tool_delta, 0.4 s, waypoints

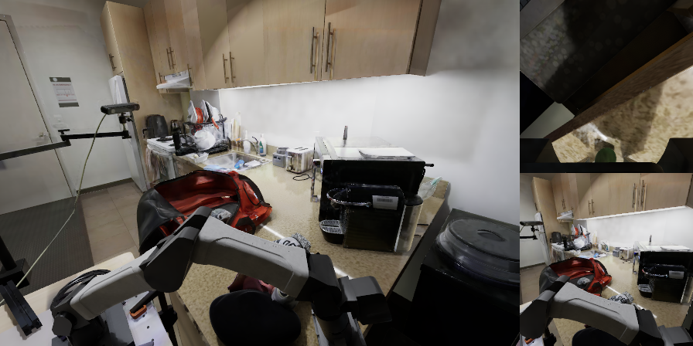R 164 517 343, 31 93 19, -95 30 6, 38. Camera 689, -1 35 94, 100 4 0

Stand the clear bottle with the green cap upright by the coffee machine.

R501501508501500500474
